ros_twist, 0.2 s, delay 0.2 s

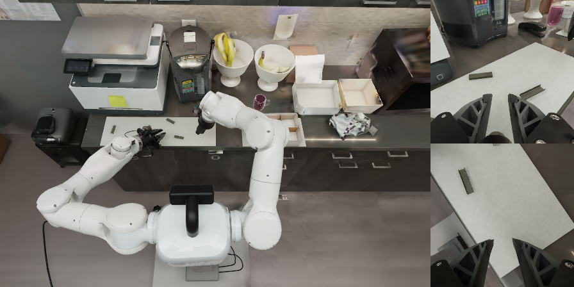R 514 -20 75, 14 21 -97, 83 -56 0, 22. L 513 188 55, 65 -58 -50, -66 -75 1, 20. Camera -158 -44 1167, 48 -3 -88, -3 -100 2

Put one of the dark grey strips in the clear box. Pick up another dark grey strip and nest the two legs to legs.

right_twist: {linear: {x: 0.002, y: 0.112, z: -0.013}, angular: {x: 0.00, y: 0.02, z: 0.39}}
right_gripper: {position: 0.021}
left_twist: {linear: {x: 0.007, y: 0.101, z: -0.008}, angular: {x: 0.02, y: 0.06, z: -0.13}}
left_gripper: {position: 0.020}
